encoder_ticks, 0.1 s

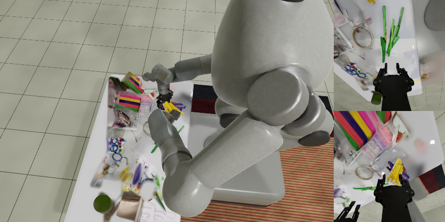R joints -2 -10 -4 -75 61 44 -70, 294 -147 80, -2 -6 -100, -62 -78 6, 48. L joints -44 26 102 -80 6 36 -40, 278 90 82, 2 -8 -100, -93 38 -5, 32. Camera 215 500 1100, 5 -51 -86, -99 -11 0
2022,1929,2005,1192,2747,2544,1249,48,1552,2349,3214,1135,2117,2461,1594,32

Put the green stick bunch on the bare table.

2043,1925,2088,1200,2802,2457,1206,49,1562,2244,3213,1235,2121,2433,1590,33
